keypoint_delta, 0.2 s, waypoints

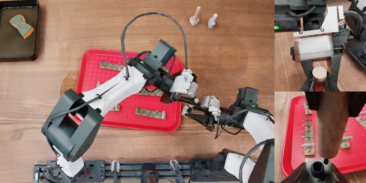R 180 804 174, -89 38 27, 31 5 95, 28. L 171 723 190, 82 38 -42, -44 -4 -90, 13. Camera 891, 0 96 29, 100 0 0

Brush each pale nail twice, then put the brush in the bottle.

R500501500510506526493503474 L500493498506493509496491486
